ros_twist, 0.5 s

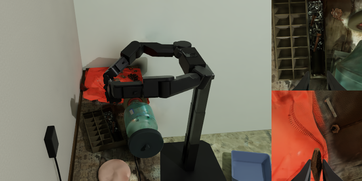R 563 -81 67, -8 6 -100, 39 92 2, 16. L 550 289 262, 8 -36 -93, -98 -20 0, 24. Camera 559 1501 1177, -10 -82 -56, -99 12 0

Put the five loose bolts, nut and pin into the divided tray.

right_twist: {linear: {x: 0.022, y: 0.163, z: 0.038}, angular: {x: 0.50, y: 0.01, z: -0.82}}
right_gripper: {position: 0.000}
left_twist: {linear: {x: 0.000, y: 0.000, z: 0.000}, angular: {x: 0.00, y: 0.00, z: 0.00}}
left_gripper: {position: 0.026}
